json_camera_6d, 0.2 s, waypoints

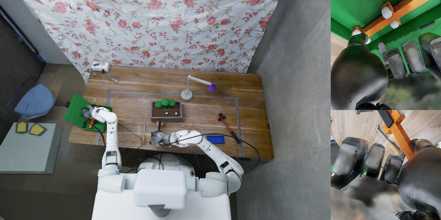R -52 211 1339, -3 31 95, 98 18 -3, 14, tips 33 -147 241, 32 -170 241, 29 -143 144, 51 -139 138, 63 -149 117. L -537 6 1496, 6 21 98, -100 -2 7, 29, tips -44 150 229, -42 188 228, -14 157 133, 6 159 130, 24 168 117. Camera 1392, -1 -46 -89
{"right": {"position": [-0.052, 0.211, 1.339], "rotation": [0.182, -0.933, 0.310, 0.983, 0.183, -0.027], "gripper": 0.014, "thumb": [0.033, -0.147, 0.241], "index": [0.032, -0.170, 0.241], "middle": [0.029, -0.143, 0.144], "ring": [0.051, -0.139, 0.138], "little": [0.063, -0.149, 0.117]}, "left": {"position": [-0.537, 0.006, 1.496], "rotation": [-0.029, 0.977, -0.212, -0.998, -0.015, 0.067], "gripper": 0.029, "thumb": [-0.044, 0.150, 0.229], "index": [-0.042, 0.188, 0.228], "middle": [-0.014, 0.157, 0.133], "ring": [0.006, 0.159, 0.130], "little": [0.024, 0.168, 0.117]}}

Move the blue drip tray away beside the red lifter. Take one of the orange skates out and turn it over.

{"right": {"position": [-0.049, 0.235, 1.381], "rotation": [0.067, -0.989, 0.135, 0.996, 0.057, -0.074], "gripper": 0.000, "thumb": [0.033, -0.147, 0.241], "index": [0.032, -0.170, 0.241], "middle": [0.029, -0.143, 0.144], "ring": [0.051, -0.139, 0.138], "little": [0.063, -0.149, 0.117]}, "left": {"position": [-0.537, 0.005, 1.496], "rotation": [-0.040, 0.978, -0.204, -0.998, -0.027, 0.063], "gripper": 0.032, "thumb": [-0.043, 0.150, 0.229], "index": [-0.041, 0.187, 0.228], "middle": [-0.014, 0.157, 0.133], "ring": [0.006, 0.159, 0.130], "little": [0.024, 0.168, 0.117]}}
